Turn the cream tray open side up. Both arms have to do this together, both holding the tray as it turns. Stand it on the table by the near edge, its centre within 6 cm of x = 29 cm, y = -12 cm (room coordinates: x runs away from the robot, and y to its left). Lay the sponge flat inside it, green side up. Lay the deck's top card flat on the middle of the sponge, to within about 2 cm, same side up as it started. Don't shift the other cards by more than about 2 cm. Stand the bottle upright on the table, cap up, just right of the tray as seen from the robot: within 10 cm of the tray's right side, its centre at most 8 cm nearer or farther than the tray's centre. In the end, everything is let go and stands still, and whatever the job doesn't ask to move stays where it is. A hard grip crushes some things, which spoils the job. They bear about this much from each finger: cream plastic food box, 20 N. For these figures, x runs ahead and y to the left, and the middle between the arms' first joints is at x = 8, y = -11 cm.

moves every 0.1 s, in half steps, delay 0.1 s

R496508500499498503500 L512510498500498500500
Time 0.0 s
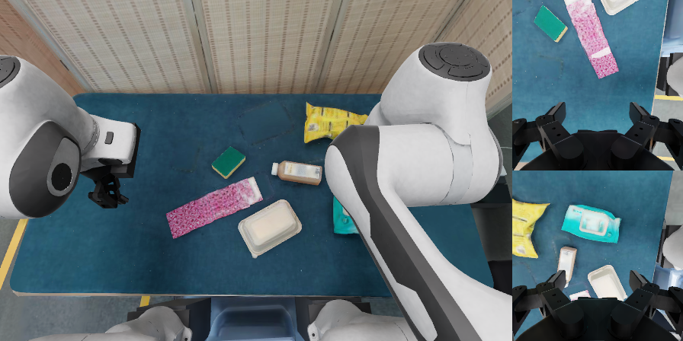C568 R552641304502600499504499400085e555557186 L428640302500600501500501400085e430556183

R493518499498496508500 L524518494501494497500
R485538502495490516491 L551538488502488495490
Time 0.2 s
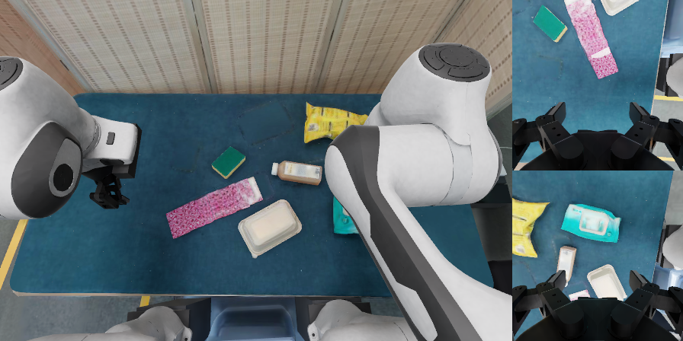C568 R552642303501600499504499400085e555556186 L429641302500600501502501400085e430556183

R481550506494486522491 L566550484502484495490
R472566507491482530484 L589568478502482495484
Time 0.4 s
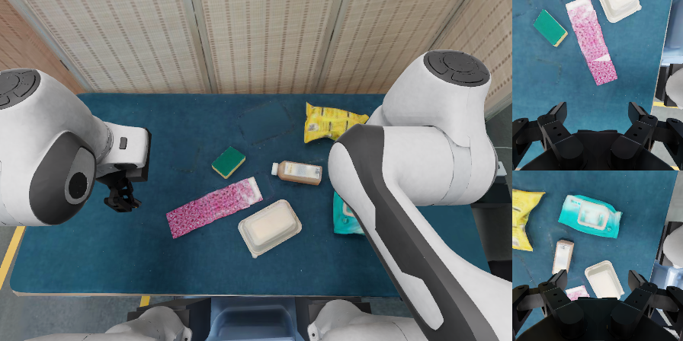C568 R550646303494600496509497400079e556555189 L435646300502600501507501400079e430556182

R467576507493480536489 L599576477502478492491
R464588506491478542481 L603580475504476491483
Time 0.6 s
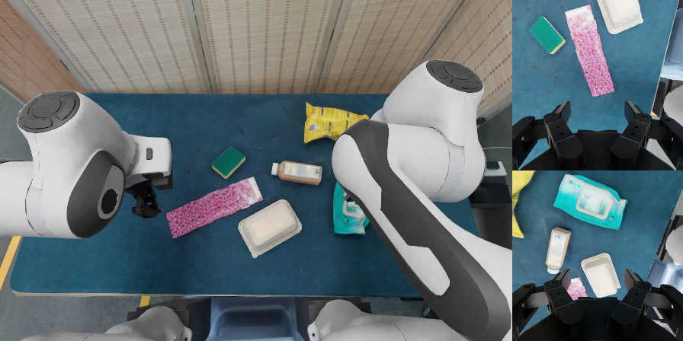C568 R547653304483598492517495402069e559553195 L445653298504600502514501401069e430557182

R462592505491476542489 L602580478502478492490
R461590508488476541480 L603578480502478492483
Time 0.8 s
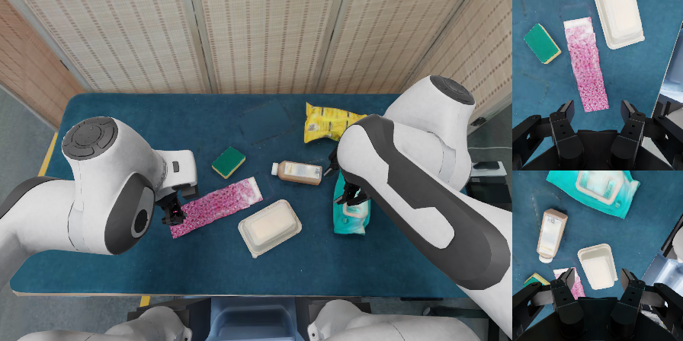C568 R543663303469594487526495404058e561551204 L455661295507600503523502403060e429556183

R462588510490476540489 L603578480502476492490
R466586509493480536482 L599580477502476492483
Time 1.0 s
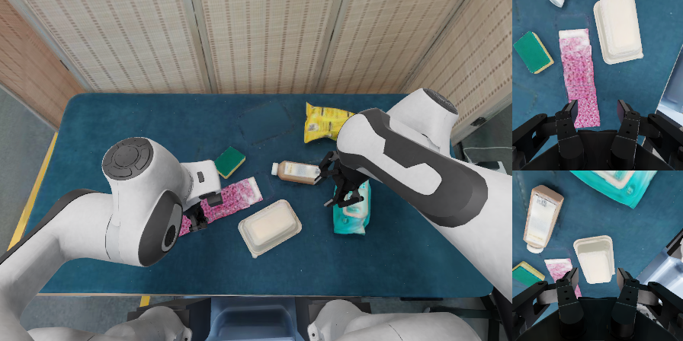C568 R539673303457588479535496407048e561549218 L466669292510599504531501405050e430554188

R469584506492484532491 L598580475502478492491
R471576502494486522488 L579580473502482492488
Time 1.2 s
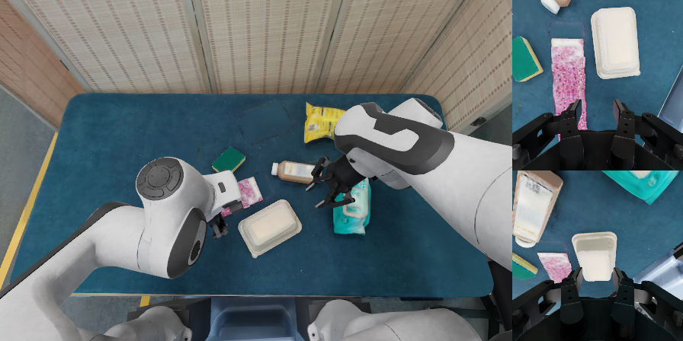C568 R536682304448581473542498409038e559550233 L476678289512599506540501408040e431552195

R475572505495490516500 L559580467502486495495
R480556502499496510500 L527570462503490496495
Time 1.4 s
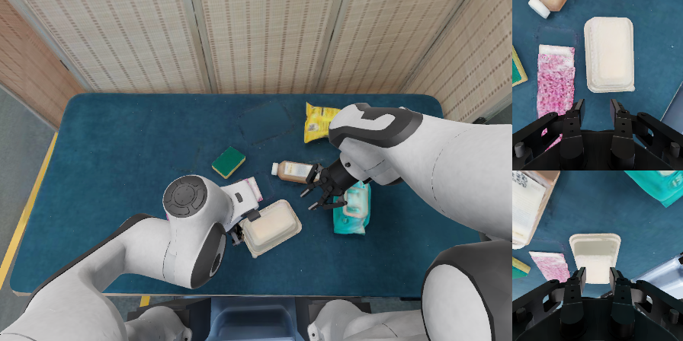C568 R533690303443576469547499412031e555552245 L484686286514599507545500411034e435550205

R487546498 L513560465501494497500
R493528499 L499540473
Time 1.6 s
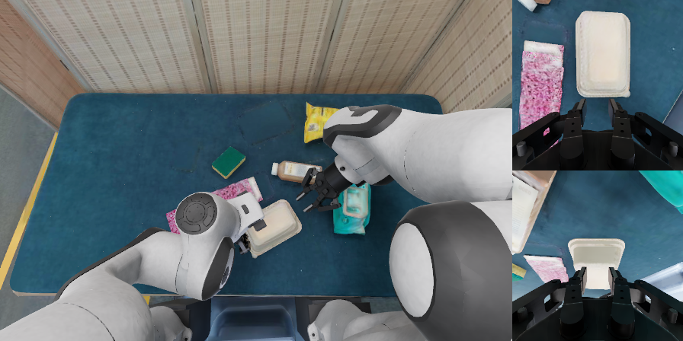C568 R531695303442574468548499412030e553554251 L486692283515599508547500412031e437549211

R496520500 L498528483
R498510501 L499510494
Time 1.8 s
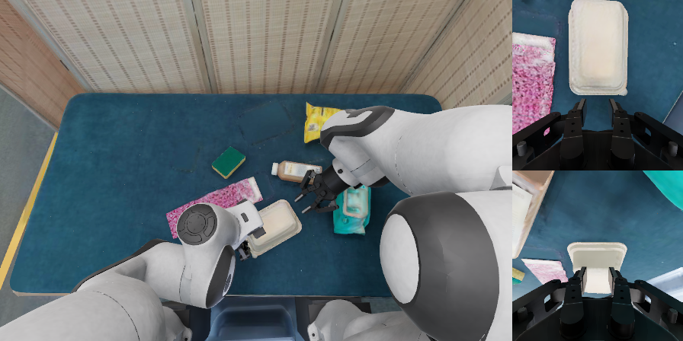C568 R530699303441574468548500412030e551555254 L486697279515599508548500413031e439549216

R499504503 L499504498
hold
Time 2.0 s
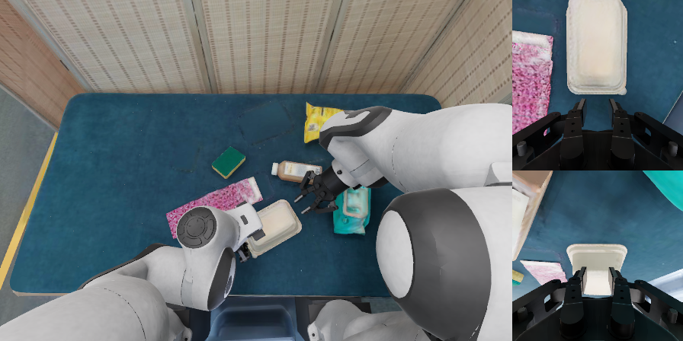C568 R530699303441574468548500412030e551556255 L486698279515599508548500413031e439549217

hold
hold
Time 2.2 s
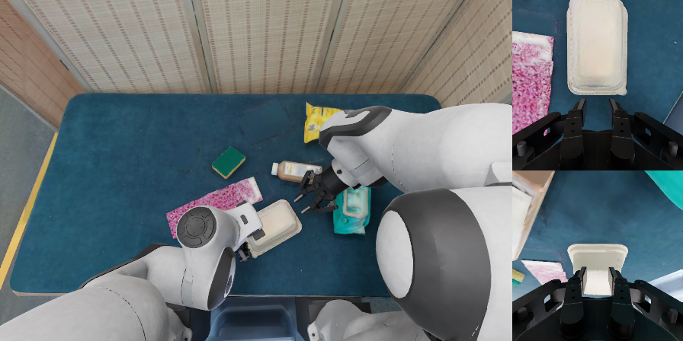C568 R530699303441574468548500412030e551556255 L486698279515598508549500413031e439549217

hold
R496510497 L501512502
R494520497 L501522502
R487536493 L507534505
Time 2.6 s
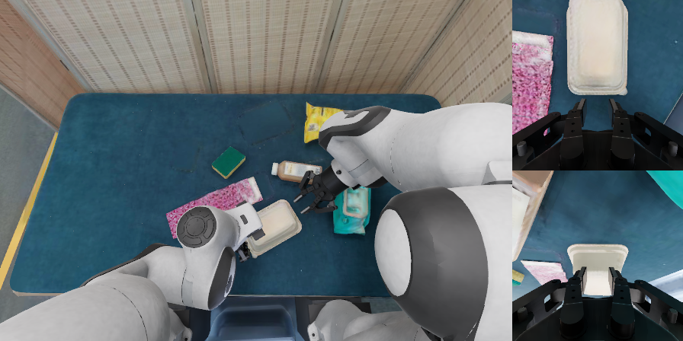C568 R530701303441574468548500412030e551556256 L486699279515599508548500412031e440549219

R484542491 L511538508
R482530492 L516528507
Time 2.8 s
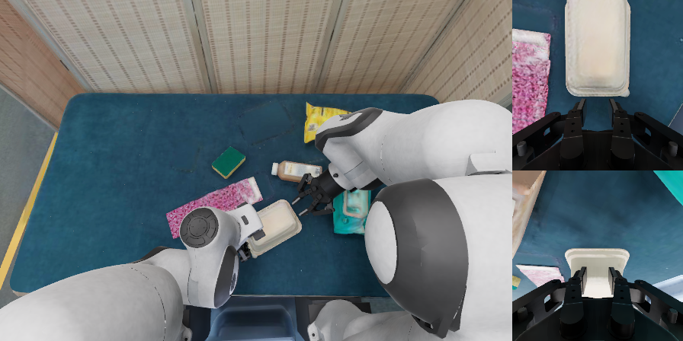C568 R528704302441574468548500412030e549558259 L486703279515599508548500412031e443550226

R483516494 L516516507
R489502497 L513502507
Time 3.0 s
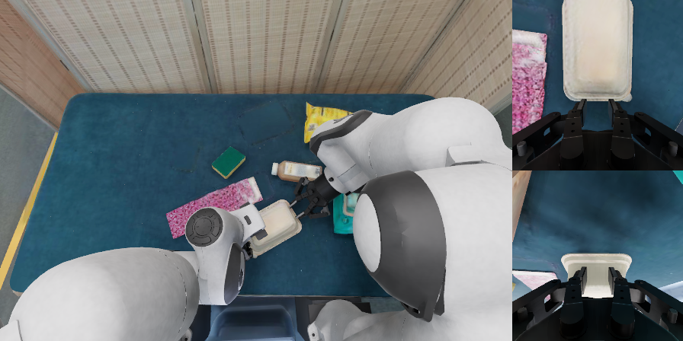C568 R527707301441574468548500412030e548559261 L487705280515599508548500412031e446551231

R493500495 L507500505
R494500494 L505502504
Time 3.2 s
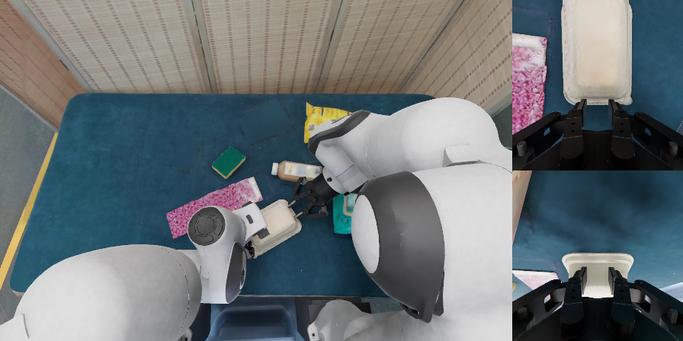C568 R526708301441574468547500412030e548559261 L489706281515599508548500412031e447552231

R494500494 L504500503
R494500494 L505500502
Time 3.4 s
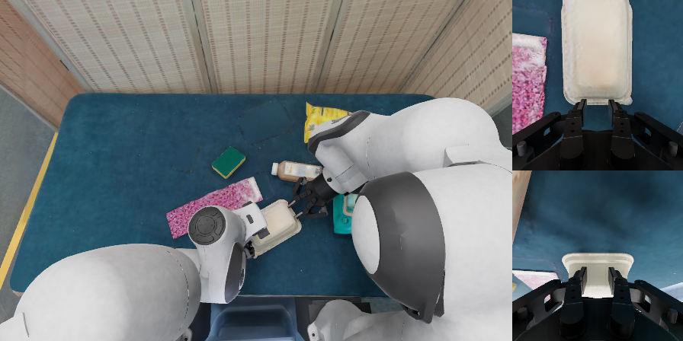C568 R526708301441575469547500412030e548559261 L489706281515599508548500412031e447552232

R494500494 L505500502
R494500494 L505500502
R496500493 L504500503
R496500493 L504500503
R496500493 L505500502
R496496493 L505496502502500499500
R494492494 L506494503
R494484494497500504500 L507486505503502494500
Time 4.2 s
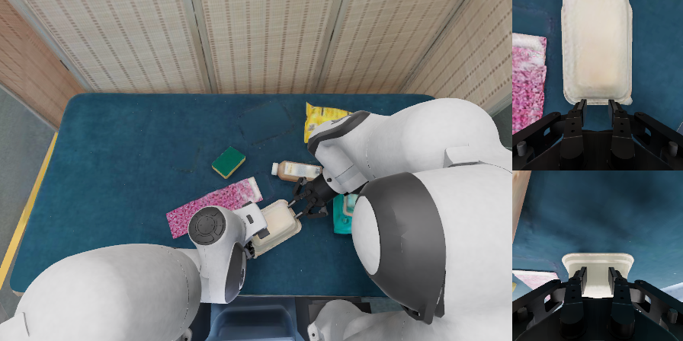C568 R526708301441575469547500412030e548559261 L489706281515599508548500412031e447552231

R495480491494500506500 L506478506504502491500
R496468489485500506500 L507466505500502479500
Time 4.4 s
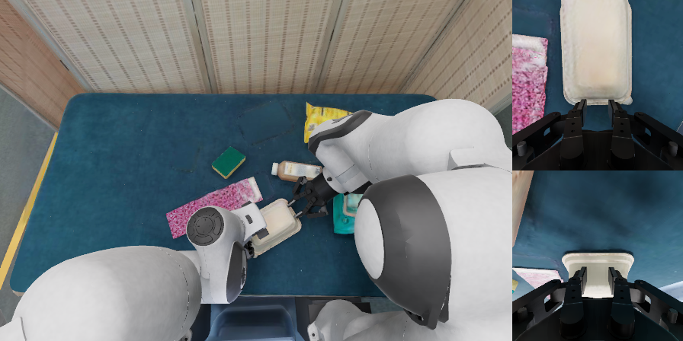C568 R525707302441574469547501412030e548559260 L489705281516598508548500412031e446552231

R497460490478502505500 L507458508498502471500
R493448492470504503500 L505448513491504464500
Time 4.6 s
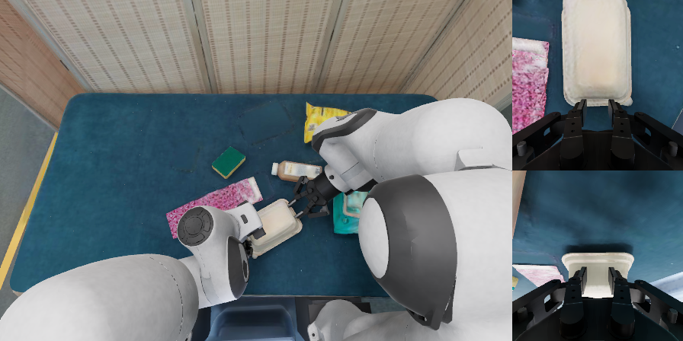C568 R526703301439571465546496411030e549558259 L488702281524597508547496412031e444550226

R494446490466506501500 L503444514486504462500
R492444486463506500500 L501442513481504462500
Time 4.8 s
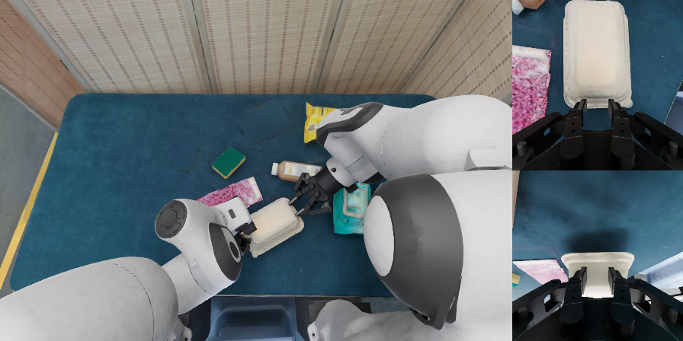C568 R526699301437568461544489411030e550558259 L488698281533594506546489412031e440549222

R491444487463508500500 L500444512482502464500
R492448486464510501500 L500448509481502465500
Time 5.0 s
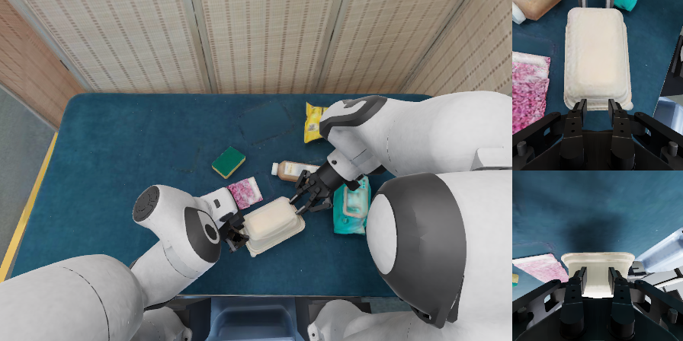C568 R525693300436562454540475412030e551558259 L487691282548588497541474413031e434549216

R492452486464510501500 L500450512479500466500
R494460485462512501500 L499456510479500466500
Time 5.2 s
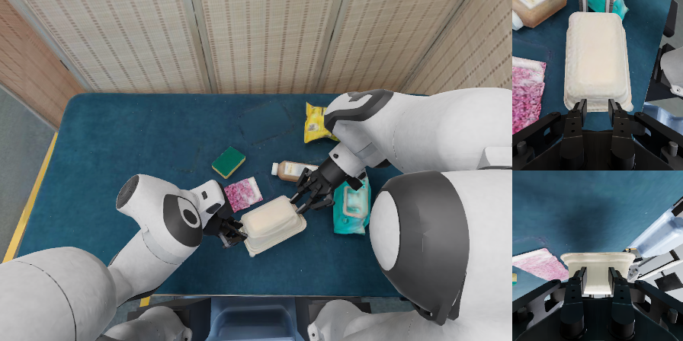C568 R525687300434555449536464414030e551558259 L487687282558581490538463415031e432549214

R492466486462512501500 L499464510478498469500
R492476486464512501500 L499478507476496470500
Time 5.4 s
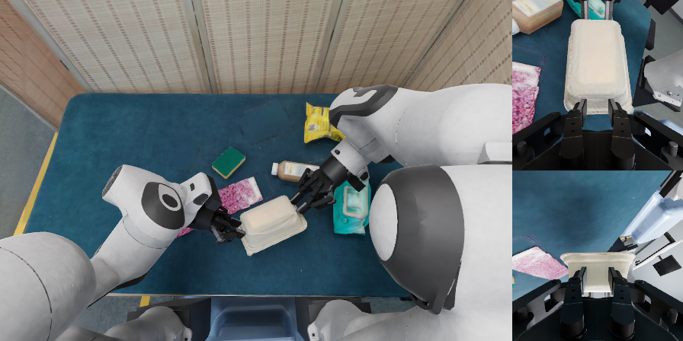C568 R525684298431548445531452418030e552559261 L486682283568572485533452419031e430549216

R491482487464514501500 L500486509476496470500
R491490487464516501500 L500494509476494470500
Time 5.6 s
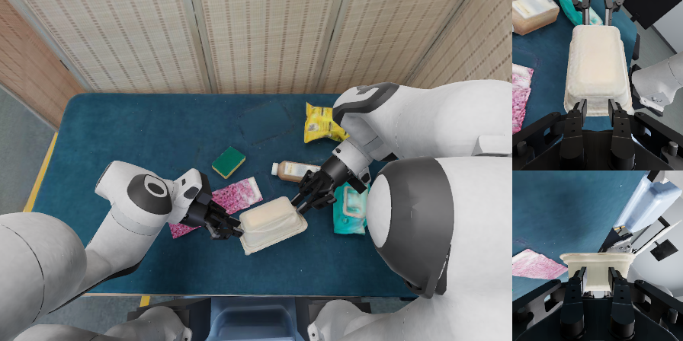C568 R525682297429541443527441424030e552560264 L485681283575563480529441424031e430549222

R491494487464516501500 L502498508475494471500
R491498487466516501500 L504500507474492473500
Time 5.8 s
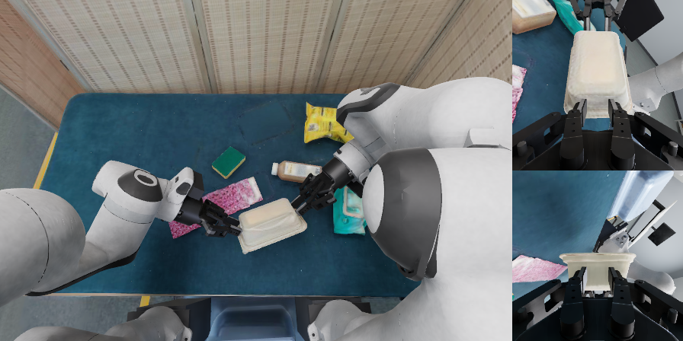C568 R524681296425534443522431431030e552562267 L484680284582552476524431431031e430550230

R490498490467518502500 L505500509475490475500
R490498490467518502500 L506500506475490475500
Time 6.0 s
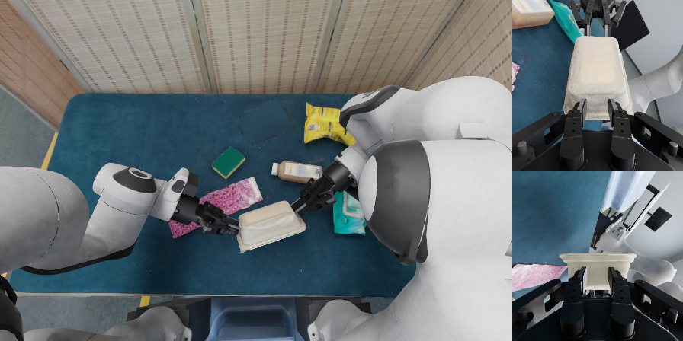C568 R524681295422529444518425436030e552564269 L484681284586544474520425437031e430551237

R491498487466518501500 L506500506473490476500
R491498487466518501500 L506502506472488479500
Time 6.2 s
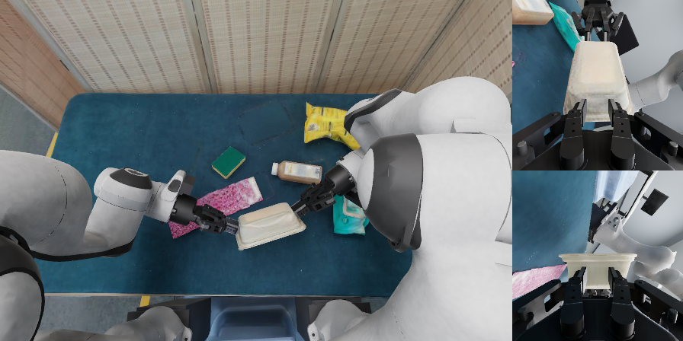C568 R524682294417520447513416447030e553567272 L483681284591532474514416448031e430554246

R491496487467520502500 L506500506471488482500
R490496485467520502500 L506498503472488483500
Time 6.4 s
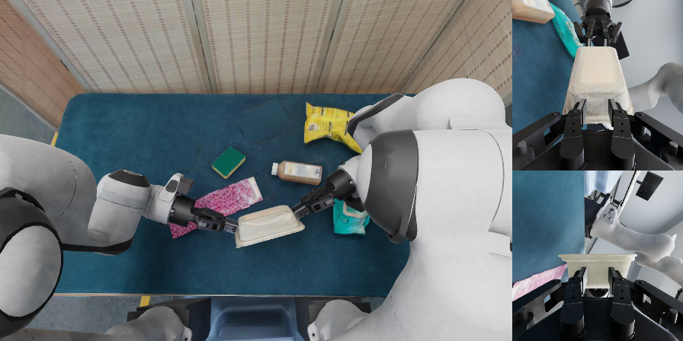C568 R523682293415516450510411455030e554568274 L483682284593525474511411455031e429556252

R490498485468520500500 L505500504471486484500
R489498488470520499500 L506500503470486487500
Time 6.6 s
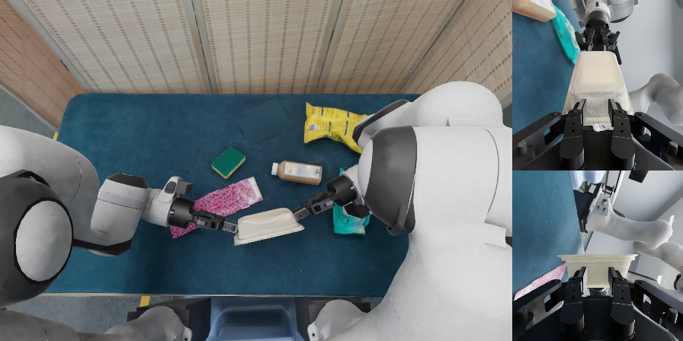C568 R523682292410509457506405468030e555570276 L483682284596515478507405469031e428560258

R489496488468522500500 L505500502470486487500
R491498487468522500500 L506500503469486490500
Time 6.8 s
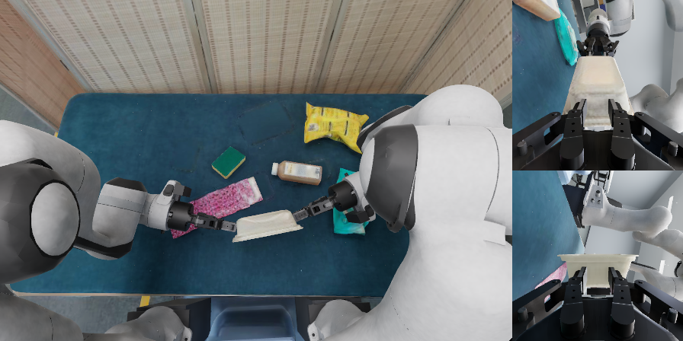C568 R523682291407505464503402479030e556570276 L482682284598508482504402480031e427562263

R489498488468520500500 L505500502470486491500
R490498490469520497500 L508498498469486494500
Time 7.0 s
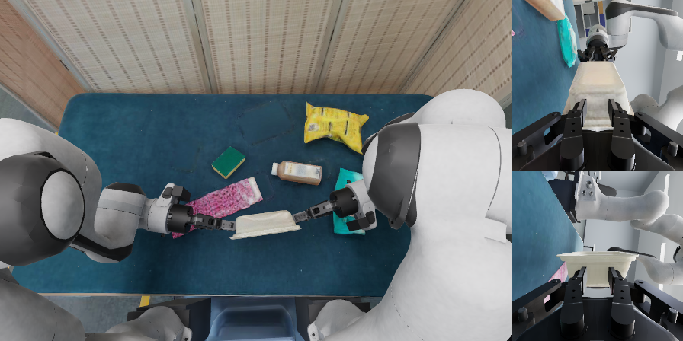C568 R522682289404501471501400491030e557570277 L482682285599503486502400492031e426564266

R491498491469522497500 L508496498468486495500
R491498489469522497500 L506496494469486497500
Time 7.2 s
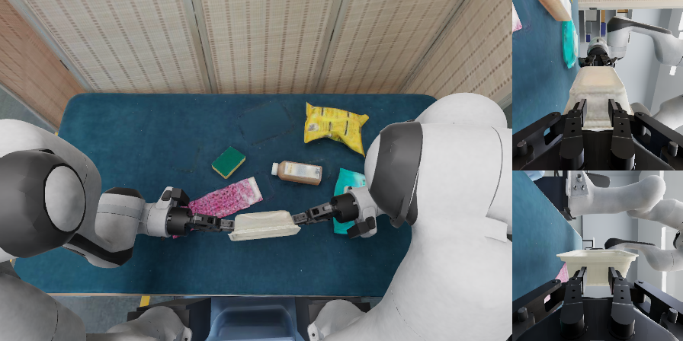C568 R522682288402499478500400504030e558570277 L482682285600500492501400504031e425565267

R491498489468520495500 L504498495470486499500
R490500490467516493500 L503496496468486500500
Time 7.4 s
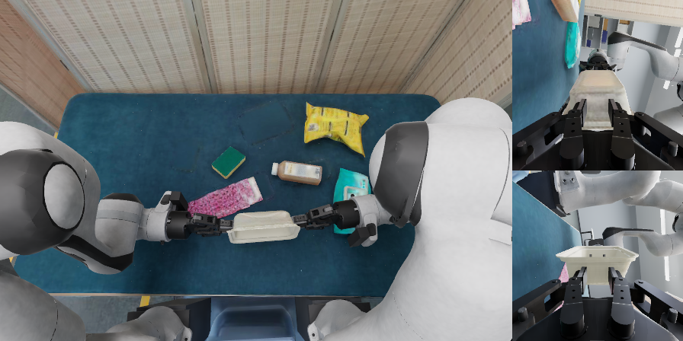C568 R522682287401498487500401516030e559570276 L481683284600499497500401516031e425566267

R490498490467512493500 L503494496466488501500
R490500490466508496500 L503492496464494501500
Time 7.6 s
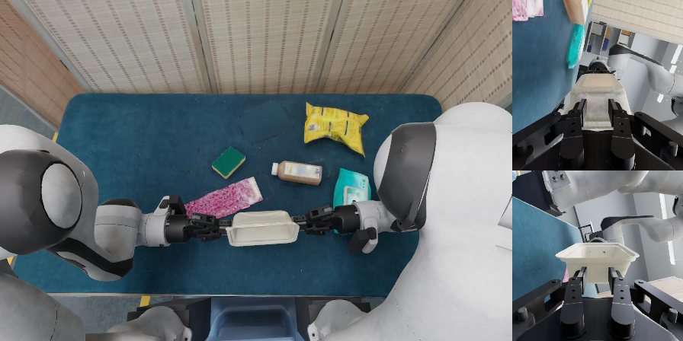C568 R521682286400499493499404529030e559568274 L481683284600500502499404528031e424565266

R488500491464506497500 L503494494463496500500
R489502492463506495500 L503496494463494500500
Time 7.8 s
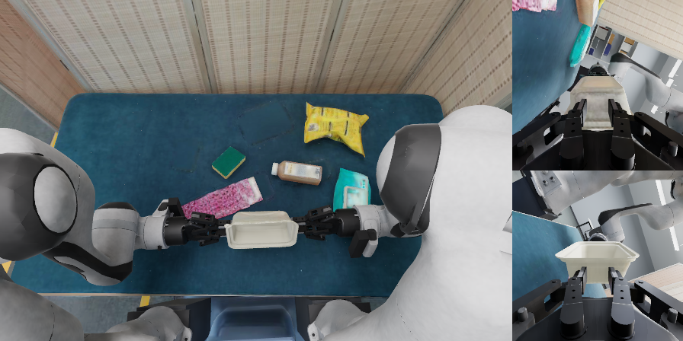C568 R521682285400499496499409542030e559567273 L480683284600501504499409542031e424564265

R488502491464508493500 L503496494463490502500
R491504491466508492500 L505498493464490506500
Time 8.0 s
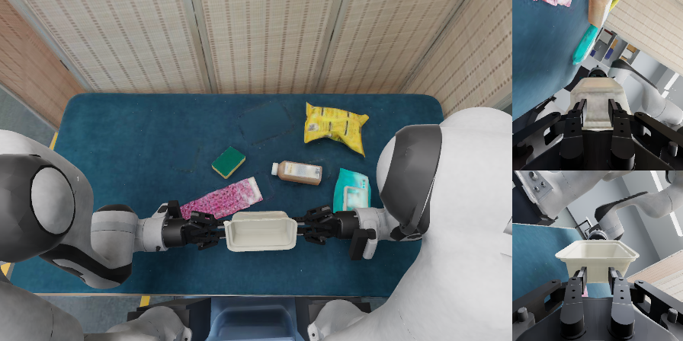C568 R520683285400501499499416554030e559567272 L479684283600503507498416554031e424563264

R490508490467508491500 L503500494465488508500
R491514491466508489500 L505508493465488508500
